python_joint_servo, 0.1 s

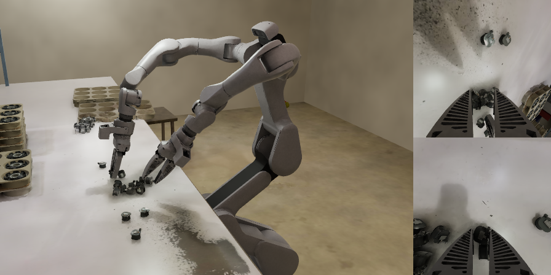R joints 26 -19 -121 -66 158 -34 -47, 495 -87 31, 26 0 -97, 0 -100 0, 34. L joints -58 59 154 -132 130 -30 -5, 391 151 96, 53 -30 -79, 84 10 53, 47. Base. Camera 750 1663 820, -34 -88 -34, -93 36 0
right.servo_j([0.454, -0.337, -2.111, -1.151, 2.762, -0.599, -0.816])
right.gripper.move(0.034)
left.servo_j([-1.005, 1.024, 2.685, -2.307, 2.261, -0.523, -0.092])
left.gripper.move(0.047)
base.move(0.000, 0.000, 0.000)

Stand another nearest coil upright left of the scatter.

right.servo_j([0.495, -0.359, -2.100, -1.185, 2.792, -0.612, -0.846])
right.gripper.move(0.018)
left.servo_j([-0.883, 1.088, 2.525, -2.314, 1.903, -0.509, -0.246])
left.gripper.move(0.048)
